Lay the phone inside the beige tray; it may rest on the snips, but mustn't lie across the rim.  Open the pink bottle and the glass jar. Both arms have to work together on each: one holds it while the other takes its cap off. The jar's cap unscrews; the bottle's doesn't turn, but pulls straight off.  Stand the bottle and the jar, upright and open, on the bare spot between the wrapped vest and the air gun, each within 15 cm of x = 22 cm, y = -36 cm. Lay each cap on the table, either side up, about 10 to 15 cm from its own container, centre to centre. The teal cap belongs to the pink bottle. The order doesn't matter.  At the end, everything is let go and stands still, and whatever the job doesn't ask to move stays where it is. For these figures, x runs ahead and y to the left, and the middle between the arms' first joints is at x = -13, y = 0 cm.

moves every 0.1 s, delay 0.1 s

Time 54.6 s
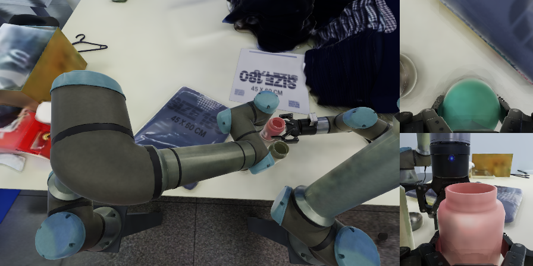C565 R576673333403526504504499600076 L551687324500600500486500599071

R500501500500500500513 L499501500500501500517
R505495500500500500513 L499490500500501500517
R510488500500500500508 L500478500500500500513
R519478500 L501458500
R524472500 L502446500
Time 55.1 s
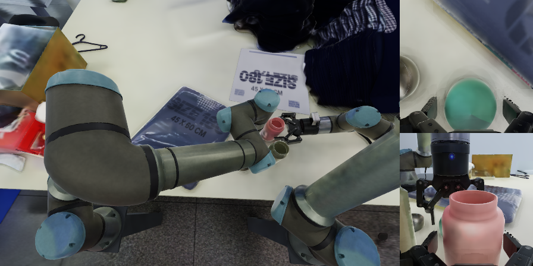C565 R578671333403525504504500600088 L550683324499600500487500599087

R528468500 L501438500
R528468500 L501439500
R528468500 L501439500
R528468499 L501439500
R518479500 L501460500
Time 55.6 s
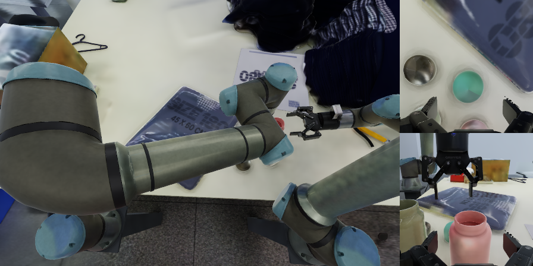C565 R590657332403525504504500600088 L550657324499600500486500599087

R508491500 L501481500
hold
hold
hold
hold
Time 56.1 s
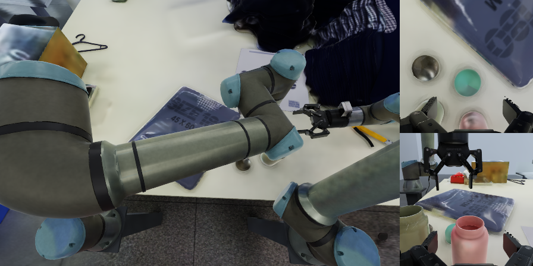C565 R593654332403526504504500600088 L550650324500600500486500599087

hold
hold
hold
hold
hold
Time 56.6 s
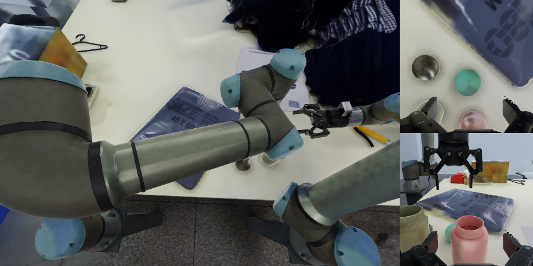C565 R593653332403526504504500600088 L550650324500600500486500599087

hold
hold
hold
hold
hold
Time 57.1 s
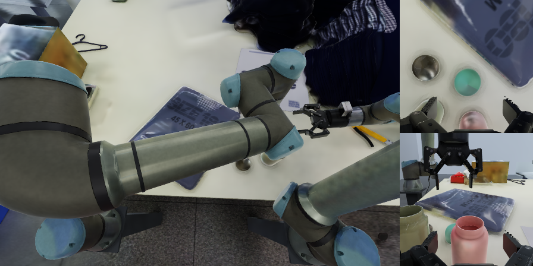C565 R593653332403526504504500600088 L550650324500600500486500599087

done
